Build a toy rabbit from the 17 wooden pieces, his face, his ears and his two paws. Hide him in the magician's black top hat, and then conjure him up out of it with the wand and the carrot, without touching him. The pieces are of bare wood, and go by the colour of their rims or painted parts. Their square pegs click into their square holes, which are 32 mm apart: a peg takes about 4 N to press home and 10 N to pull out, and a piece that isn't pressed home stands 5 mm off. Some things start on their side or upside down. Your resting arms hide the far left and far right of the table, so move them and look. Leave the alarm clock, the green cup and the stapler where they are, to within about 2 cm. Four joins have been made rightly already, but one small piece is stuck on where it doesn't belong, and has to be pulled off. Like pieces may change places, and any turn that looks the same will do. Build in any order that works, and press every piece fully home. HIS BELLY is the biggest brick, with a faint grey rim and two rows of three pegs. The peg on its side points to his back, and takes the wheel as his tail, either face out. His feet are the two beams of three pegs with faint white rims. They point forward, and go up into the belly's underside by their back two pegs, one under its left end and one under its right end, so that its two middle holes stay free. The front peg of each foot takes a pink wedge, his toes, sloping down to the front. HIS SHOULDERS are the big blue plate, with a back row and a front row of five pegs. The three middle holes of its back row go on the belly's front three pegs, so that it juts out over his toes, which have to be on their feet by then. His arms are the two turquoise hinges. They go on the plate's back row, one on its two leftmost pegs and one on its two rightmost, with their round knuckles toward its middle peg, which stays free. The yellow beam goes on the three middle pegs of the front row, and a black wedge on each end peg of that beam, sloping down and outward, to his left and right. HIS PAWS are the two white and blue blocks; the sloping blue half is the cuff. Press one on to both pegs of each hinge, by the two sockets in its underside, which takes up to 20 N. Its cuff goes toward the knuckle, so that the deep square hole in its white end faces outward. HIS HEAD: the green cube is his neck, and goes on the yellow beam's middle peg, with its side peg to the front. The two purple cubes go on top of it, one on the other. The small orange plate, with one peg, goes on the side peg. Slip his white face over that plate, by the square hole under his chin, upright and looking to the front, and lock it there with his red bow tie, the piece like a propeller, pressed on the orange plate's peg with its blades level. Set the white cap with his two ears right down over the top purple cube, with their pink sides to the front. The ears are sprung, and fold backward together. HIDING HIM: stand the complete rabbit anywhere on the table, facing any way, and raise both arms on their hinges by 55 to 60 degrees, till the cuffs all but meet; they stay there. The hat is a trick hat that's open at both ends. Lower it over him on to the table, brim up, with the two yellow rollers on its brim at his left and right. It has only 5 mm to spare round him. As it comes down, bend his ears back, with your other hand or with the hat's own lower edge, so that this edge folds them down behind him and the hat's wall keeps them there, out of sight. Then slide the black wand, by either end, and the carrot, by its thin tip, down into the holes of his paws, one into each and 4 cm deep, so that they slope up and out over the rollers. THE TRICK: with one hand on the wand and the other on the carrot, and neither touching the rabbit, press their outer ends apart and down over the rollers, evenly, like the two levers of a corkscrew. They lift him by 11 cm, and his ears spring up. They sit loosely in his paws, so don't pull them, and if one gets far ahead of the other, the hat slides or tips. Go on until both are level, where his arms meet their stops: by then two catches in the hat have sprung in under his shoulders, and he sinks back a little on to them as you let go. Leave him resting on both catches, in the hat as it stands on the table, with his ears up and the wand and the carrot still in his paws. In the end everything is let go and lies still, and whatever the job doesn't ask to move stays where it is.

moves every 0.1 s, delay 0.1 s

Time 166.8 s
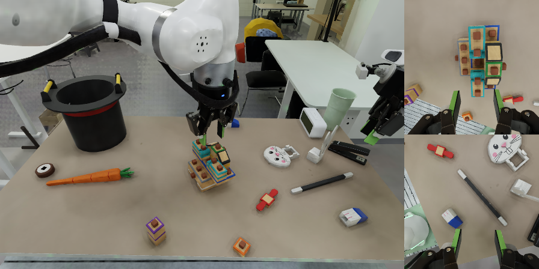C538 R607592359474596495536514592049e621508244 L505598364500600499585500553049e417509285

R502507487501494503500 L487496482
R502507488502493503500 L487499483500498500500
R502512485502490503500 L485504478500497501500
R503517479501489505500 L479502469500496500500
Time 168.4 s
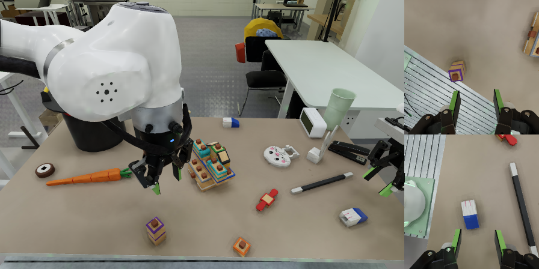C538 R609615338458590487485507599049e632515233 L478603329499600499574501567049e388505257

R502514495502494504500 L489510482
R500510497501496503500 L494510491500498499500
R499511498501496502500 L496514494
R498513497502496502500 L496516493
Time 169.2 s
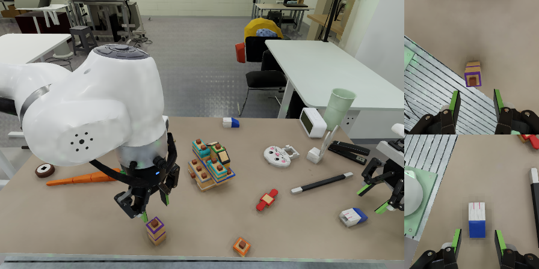C538 R608625334453587485473502596049e635516235 L473612322499600500571501570049e383506252

R500505500501498501500 L498506496501499499500
R500505500 L499506496
R500505499501499501500 L498506496
R500503500 L500504498
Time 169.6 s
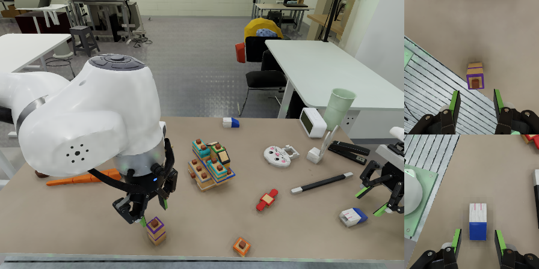C538 R607627334453587485471501596049e635515236 L472615321500600500571500571049e383506251

hold
hold
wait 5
R496508499
R492515498
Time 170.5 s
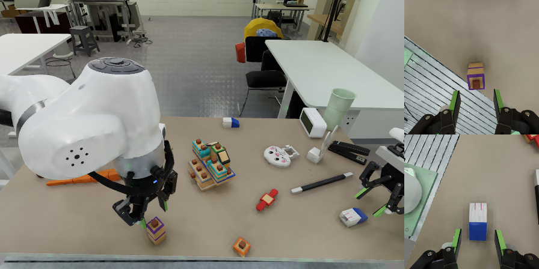C538 R607628334453587485470500595049e635515237 L473615321500600500571500571049e383506251

R490518497
R491514498
R494509499
R495508499
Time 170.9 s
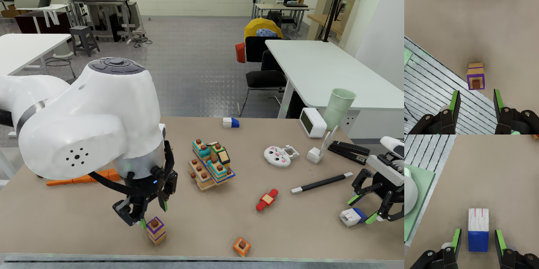C538 R604634333453587485470500595049e635514240 L473615321500600500571500571049e383506251

R496506499
R497504499
R498501500500500500460
R499500501500500500460
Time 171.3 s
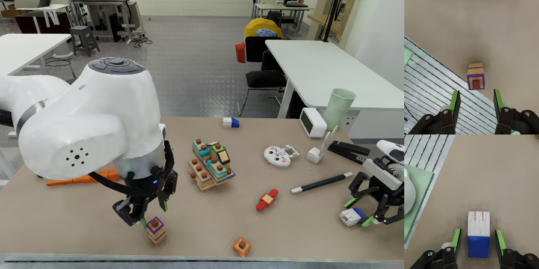C538 R603636332453587485470500595046e635513241 L473615321500600500571500571049e383506251

R499500501500500500460
R499500500500500501464
R499500500500500501469
R499500500500500500469
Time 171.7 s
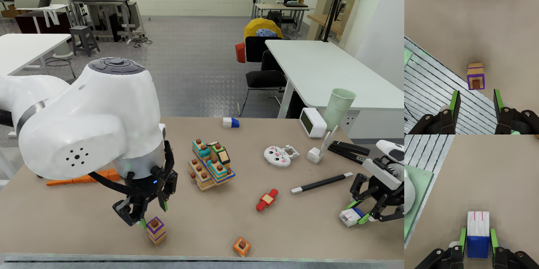C538 R603636333452587485470500595031e635513241 L473615321500600500571500571049e383506251

R499500500500500500469
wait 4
R500496500
R500492500
R500484499
R501480499
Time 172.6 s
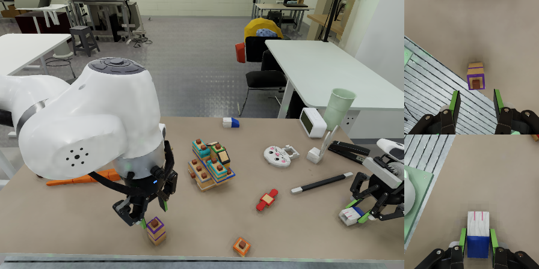C538 R603633333452587485470500595031e635514239 L473615321500600500571500571049e383506251

R501478499
R501478499
R500486499
R501495499
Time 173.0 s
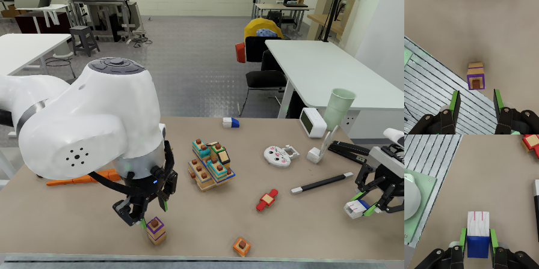C538 R603625333452587485470500595031e635516234 L473615321500600500571500571049e383506251

hold
hold
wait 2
R492491504500504498490
R482482509500508497490
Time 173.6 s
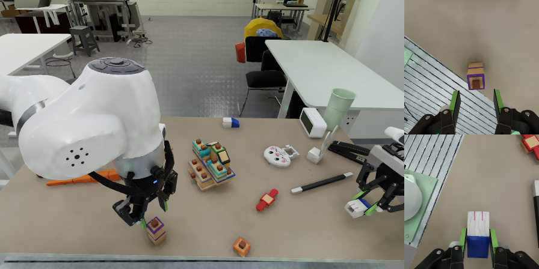C538 R602624333453587486472501596031e635517233 L473615321500600500571500571049e383506251

R470471512500512497490
R467469513499515497490
R463469516500516496490
R459472518500516496490
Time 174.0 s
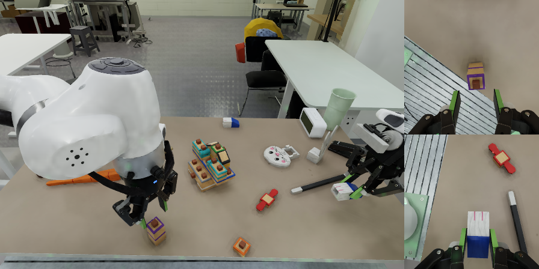C538 R591613339455589494490502599031e634518230 L473615321500600500571500571049e383506251

R461480516500513497490
R467485514500511498490
R471488514500511499490
R469489514500511499490
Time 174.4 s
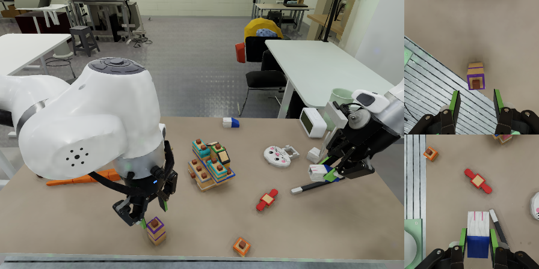C538 R575605346458591503512502599031e631515232 L473615321500600500571500571049e383506251

R468490514500511499490
R469491515500511498490
R469491514500511499490
R468492514500511499490
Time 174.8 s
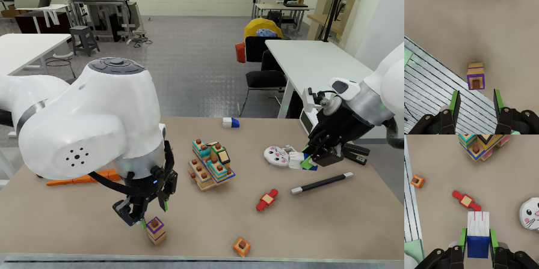C538 R562601352461592510528501596031e627511238 L473615321500600500571500571049e383506251

R467493515501511500490
R467494515501511500490
R468494515500511500490
R468494514500511499490
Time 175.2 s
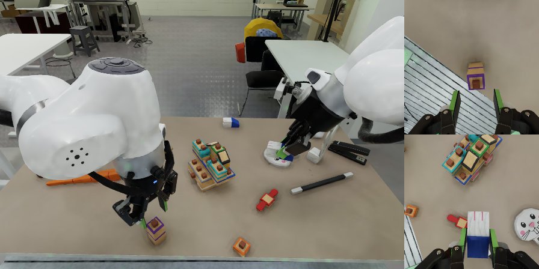C538 R548598359464592517543500590031e620507244 L473615321500600500571500571049e383506251

R467494515501511500490
R467495515501511500490
R469496515501511500490
R469496515501511500490
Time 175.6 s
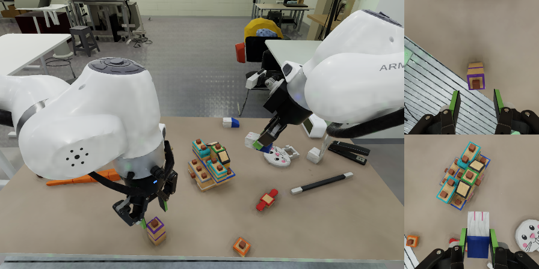C538 R534596365467591524557500582031e612504251 L473615321500600500571500571049e383506251

R469497515501511500490
R469498515501511501490
R468499516502511501490
R469501516502511501490
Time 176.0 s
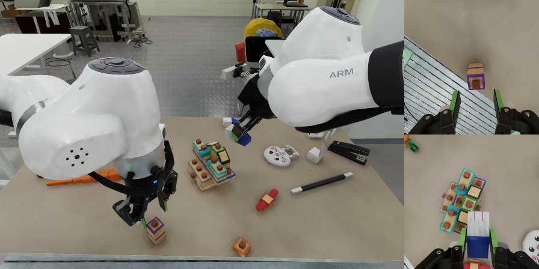C538 R521595371470590530570499572031e603503259 L473615321500600500571500571049e383506251

R469503516502511500490
R469506516501511501490
R471509515502511501490
R475510513502510501490
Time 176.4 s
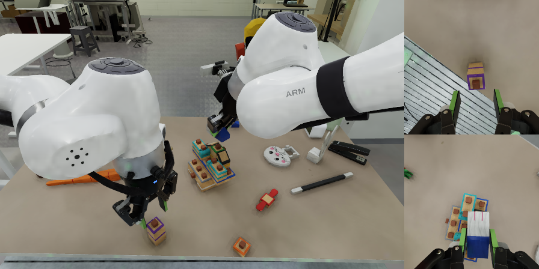C538 R508598377473589537580500560031e595503267 L473615321500600500571500571049e383506251

R483506509502507501490
R489508506501505501490
R493511505501504501490
R492513504501503500490
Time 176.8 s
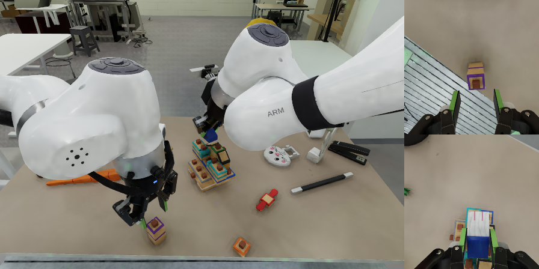C538 R503602380475588540585500553031e590504274 L473615321500600500571500571049e383506251

R493509504501503500490
R496505503501503500490
R497505502500502501490
R496506502500502501490
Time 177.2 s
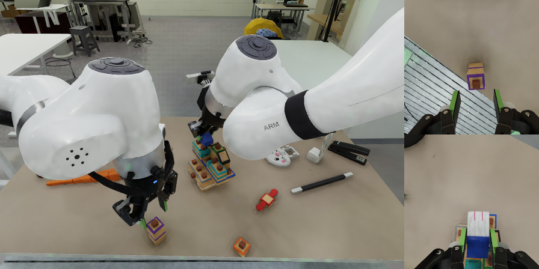C538 R500605381477588542587500550031e589504278 L473615321500600500571500571049e383506251

R496505502
R496505502501502500490
R498503502
R499501502
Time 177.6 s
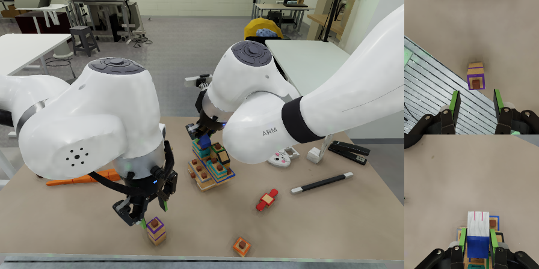C538 R499608382477588543588500548031e588505280 L473615321500600500571500571049e383506251

hold
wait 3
R500501499
R499502499
R499503499
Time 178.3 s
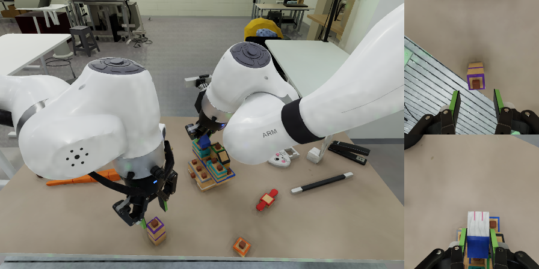C538 R499608381477588543588500547031e588505280 L473615321500600500571500571049e383506251

R500503500
R500502501
R500502501
R500502500
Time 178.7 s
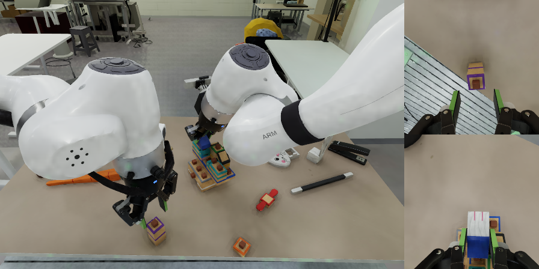C538 R499609382477588543588500547031e587505280 L473615321500600500571500571049e383506251

R500502500
R500502500
R500502501
R500503501
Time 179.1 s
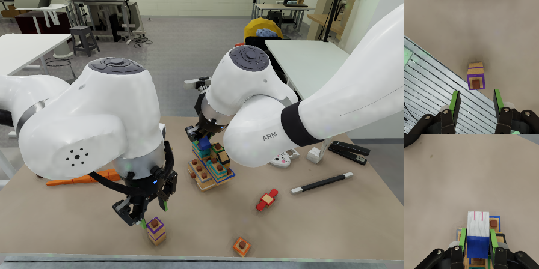C538 R499609381477588542588500547031e587505281 L473615321500600500571500571049e383506251

R500503501
R500503500
R500503500
R500503500
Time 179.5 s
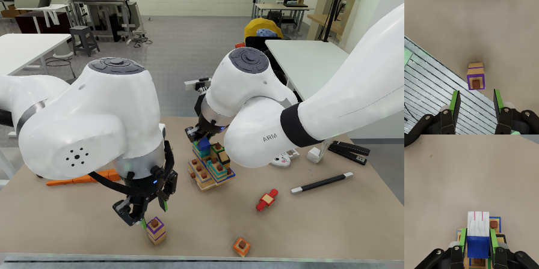C538 R499610382477588543588500547031e587505281 L473615321500600500571500571049e383506251

R500504500
R500505500
R500506500
R500507499
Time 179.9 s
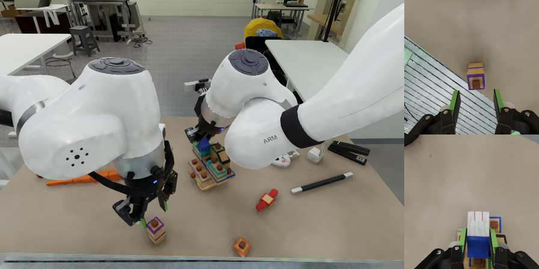C538 R499611382477587543588500547031e587505282 L473615321500600500571500571049e383506251

R501508499
R501510499
R501512499
R501513499
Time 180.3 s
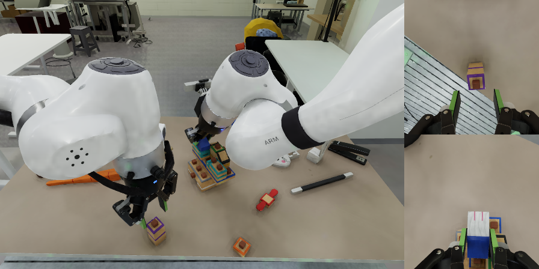C538 R498611382477587544588500547031e587506282 L473615321500600500571500571049e383506251

R501514498
R502513497498500501490
R502510497
R502510497497500500490
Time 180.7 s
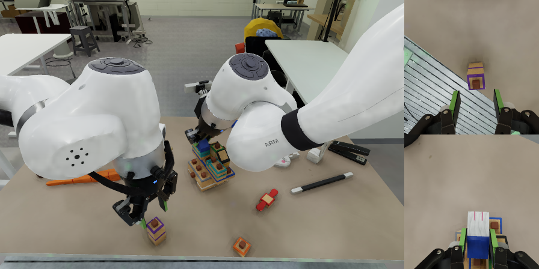C538 R498612382475586544588501547031e587506283 L473615321500600500571500571049e383506251

R502510497497500497490
R502510496499500496490
R502509496501500497490
R502509496501500500490
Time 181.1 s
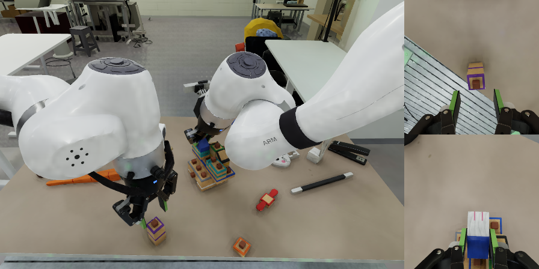C538 R498612382478587544588498547031e587506283 L473615321500600500571500571049e383506251

R502510497500500502490
R502510497
R502510497497500499490
R502510496496500498490
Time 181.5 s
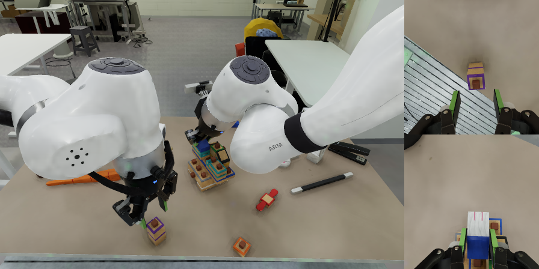C538 R498612382476586545588500547031e587506283 L473615321500600500571500571049e383506251

R502510496497500498490
R502509496
R502509496
R502509496
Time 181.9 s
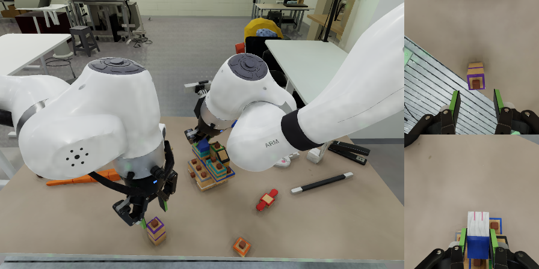C538 R498612382477587544588500547031e587506283 L473615321500600500571500571049e383506251

R502509496
R502509496
R502509496
R502509496
R502509496
R502509496
R502509496
R502509496
R501505498
R500500500500500500490
R500500500500500500514
R500501500500500500509
R500501500500500500509
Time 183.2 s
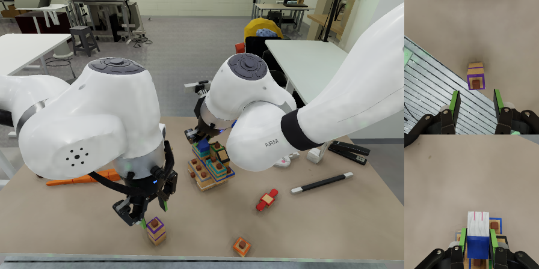C538 R498612382477587544588500547037e587506283 L473615321500600500571500571049e383506251

hold
hold
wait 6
R504488494500499500508
R507476488500499500508
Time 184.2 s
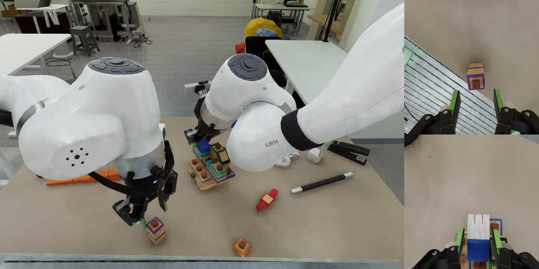C538 R498611382476587544588500547042e587505281 L473615321500600500571500571049e383506251

R514468498499493499507
R511481504498492498500
R514483520497489499500
R515488524498487498500
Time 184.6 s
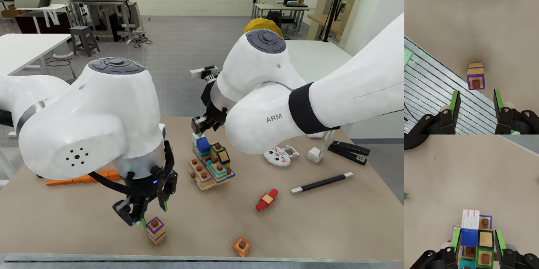C538 R504602384474587541582498557049e590504276 L473615321500600500571500571049e383506251

R518487529497487499500
R516495528497487499500
R513500528498487500500
R515502529498487500500
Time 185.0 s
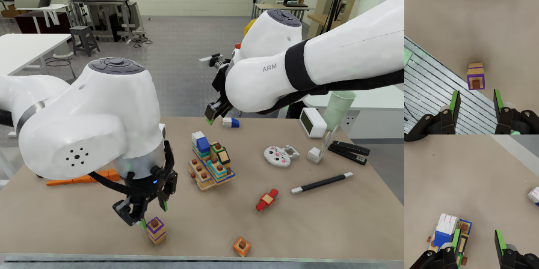C538 R512598397468589533570498571049e590505281 L473615321500600500571500571049e383506251

R516503529498487500500
R508501517498492500500
R507502517499493500500
R510504520500489500500
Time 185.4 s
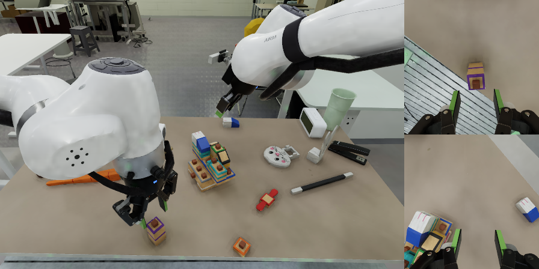C538 R517599406466590527561499579049e589507289 L473615321500600500571500571049e383506251

R517507531499487501500
R510504520498492501500
R505503515499492501500
R508506518500489501500
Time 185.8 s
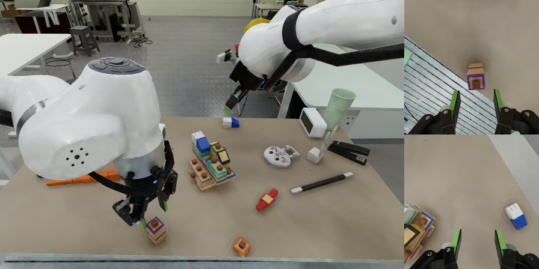C538 R522602415462590521547499588049e589511298 L473615321500600500571500571049e383506251

R518510530499488502500
R510506520499492502500
R504505515499492502500
R507509517500489502500
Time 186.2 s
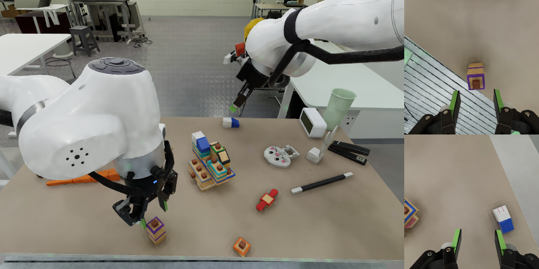C538 R528606424459590516535500594049e590516307 L473615321500600500571500571049e383506251

R516516529499487502500
R509510519499492502500
R501509512500493502500
R503514512501490503500
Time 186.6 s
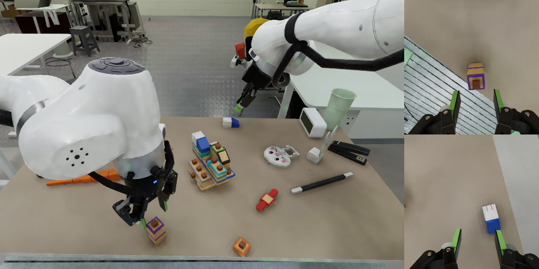C538 R533611432456589509522500598049e591522317 L473615321500600500571500571049e383506251

R511523519500489503500
R507515516500492503500
R497508507500494502500
R494507503500494502500
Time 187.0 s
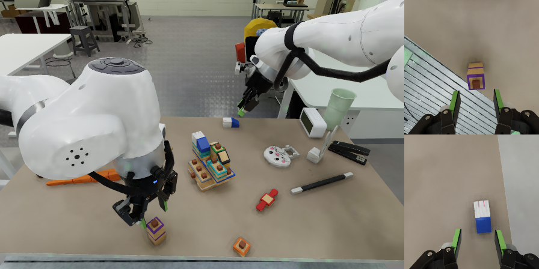C538 R536619438453588504510500599049e592529324 L473615321500600500571500571049e383506251

R499513505500495502500
R500511506500496502500
R498504503500497502500
R497502502500497502500
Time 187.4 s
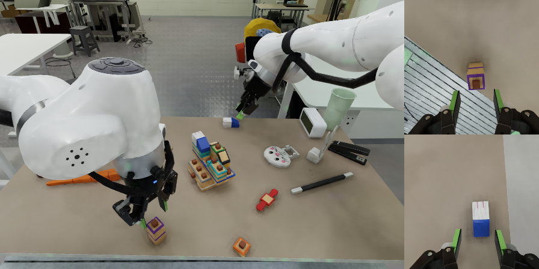C538 R537625440452588502505501600049e592532327 L473615321500600500571500571049e383506251

R498504502500497501500
R498505503500497501500
R498504503500497501500
R498503502
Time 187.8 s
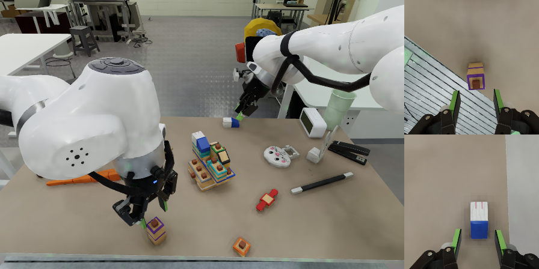C538 R536627441451587500501500600049e592534329 L473615321500600500571500571049e383506251

hold
R499498500
R499497500
R499498499
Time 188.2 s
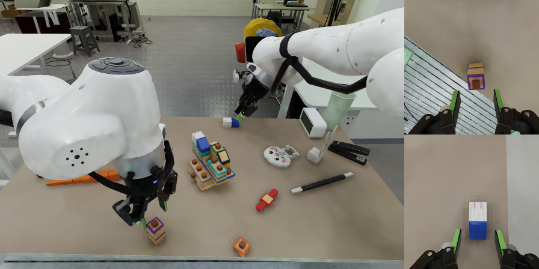C538 R536628442451587500501501600049e592535330 L473615321500600500571500571049e383506251

R499498499
hold
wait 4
R494507500
R489515500500499501500
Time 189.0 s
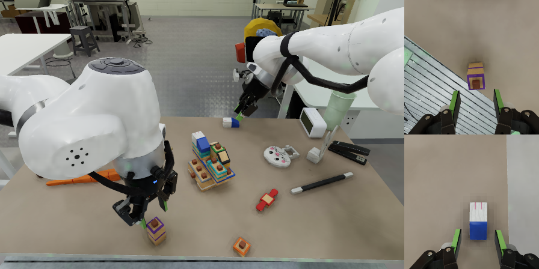C538 R536628441451587499500501600049e592536330 L473615321500600500571500571049e383506251

R488519501
R491516503
R494508502
R494507502
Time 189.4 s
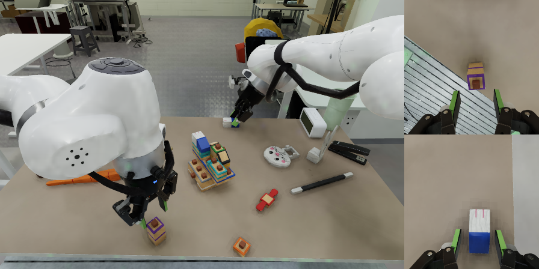C538 R532634441450587499499501600049e591539332 L473615321500600500571500571049e383506251

R496506502
R497505502
R499501501500501500460
R499500501500500500460
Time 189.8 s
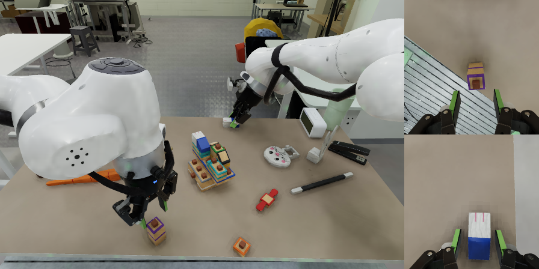C538 R531636441450587499499501600046e590540332 L473615321500600500571500571049e383506251

R499500501501500500460
R499500501501500500464
R500501501500500500469
R500501500500500500469
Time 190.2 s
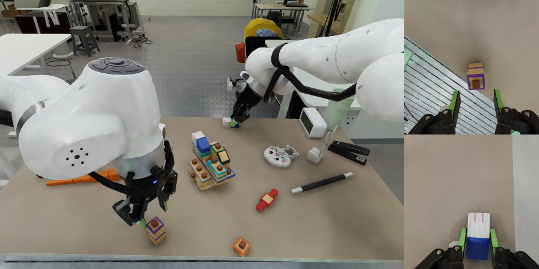C538 R531636441450587499499500600031e590539332 L473615321500600500571500571049e383506251

R500501500500500500469
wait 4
R500496500
R500492500
R500485500
R500480499
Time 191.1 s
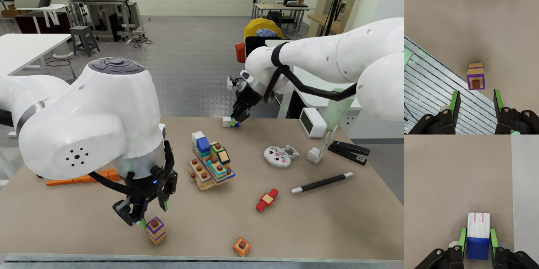C538 R530634442450587500499500600031e590538332 L473615321500600500571500571049e383506251

R501477499
R501477499
R501486499
R501496499
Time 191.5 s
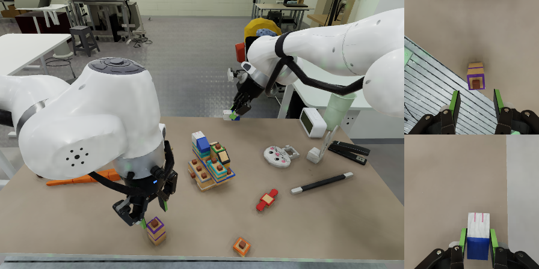C538 R530626441450586500499500600031e591536330 L473615321500600500571500571049e383506251

hold
hold
R500497501
hold
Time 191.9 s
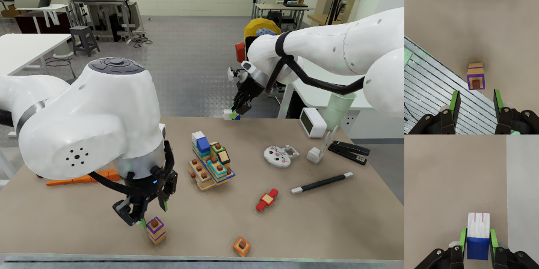C538 R531626442450587500499500600031e591536330 L473615321500600500571500571049e383506251

hold
hold
hold
R498490492502493497490
R497480484504486495490
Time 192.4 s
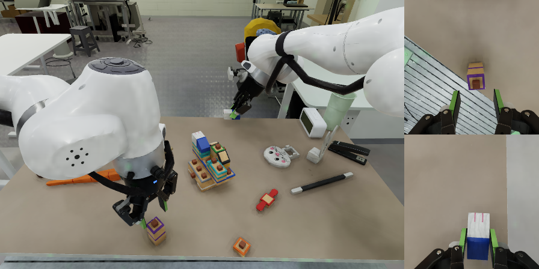C538 R531625441451587499497500600031e591535329 L473615321500600500571500571049e383506251

R495472479504483494490
R496475479503482494490
R497480480503482494490
R495479480503482495490
